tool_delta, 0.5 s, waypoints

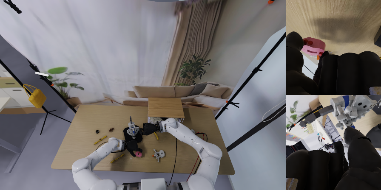R 11 995 514, -50 84 21, 86 47 19, 17, tips 5 -132 204, 13 -150 195, -20 -127 106, -7 -125 94, 13 -116 90. L -32 1218 398, 38 78 -50, 84 -6 53, 47, tips -29 122 210, -7 180 207, -19 130 105, -5 128 94, 12 123 87. Camera 1270, 1 74 67, 100 -1 0

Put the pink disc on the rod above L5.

R500500500500500500503t501500500i500501499 L483489477499498493487t500500500i500500500
